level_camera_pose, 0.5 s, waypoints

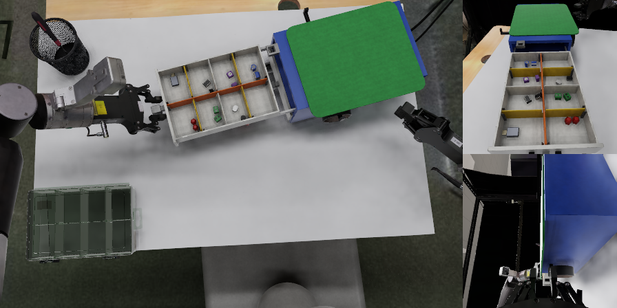R 322 715 204, -77 1 63, 1 100 0, 19. L -142 740 218, 74 64 21, 27 1 -96, 28. Camera 816, 0 98 17, 100 0 0
R581679301423501563501600500019 L465685304574564521527501404028

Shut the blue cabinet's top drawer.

R581679301423501563501600500020 L484685309574564520526501403028
